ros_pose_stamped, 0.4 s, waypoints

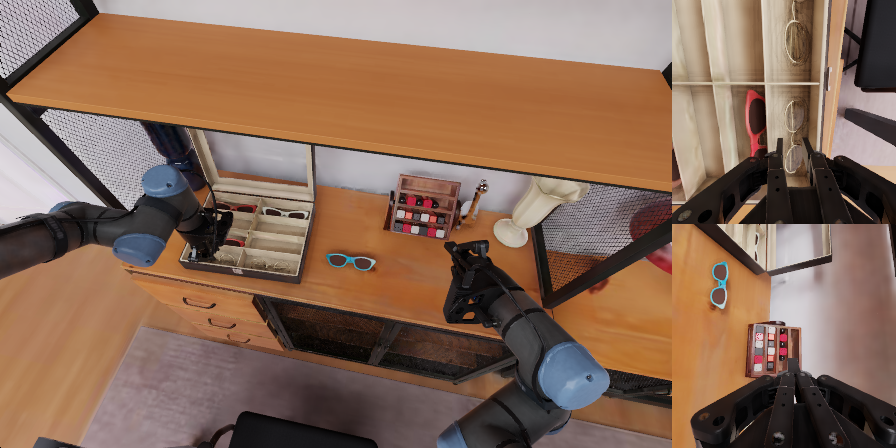R 574 -246 265, 81 39 -44, 47 3 88, 0. L 556 339 56, 0 0 -100, -100 -5 0, 25. Camera 217 -73 855, 52 10 -85, 19 -98 0
right_pose: {position: {x: 0.5737, y: -0.2457, z: 0.2650}, orientation: {x: 0.515, y: 0.675, z: 0.470, w: 0.242}}
right_gripper: {position: 0.0004}
left_pose: {position: {x: 0.5556, y: 0.3390, z: 0.0563}, orientation: {x: -0.726, y: 0.688, z: 0.000, w: 0.000}}
left_gripper: {position: 0.0248}

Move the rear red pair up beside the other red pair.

right_pose: {position: {x: 0.5735, y: -0.2448, z: 0.2657}, orientation: {x: 0.515, y: 0.674, z: 0.471, w: 0.241}}
right_gripper: {position: 0.0002}
left_pose: {position: {x: 0.5556, y: 0.3390, z: 0.0763}, orientation: {x: -0.724, y: 0.690, z: 0.000, w: -0.001}}
left_gripper: {position: 0.0247}
